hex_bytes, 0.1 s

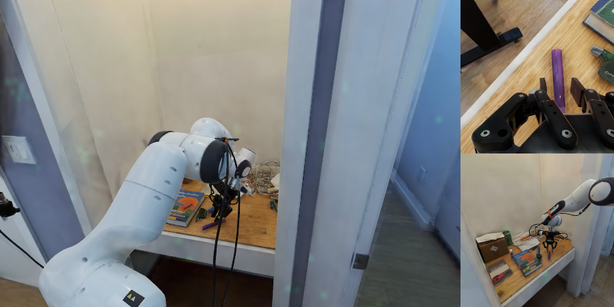R -91 715 854, -48 83 -27, -45 4 89, 37. Camera 764, -1 42 91, 100 3 0

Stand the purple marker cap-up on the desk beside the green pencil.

7EA8028347F98407FE968
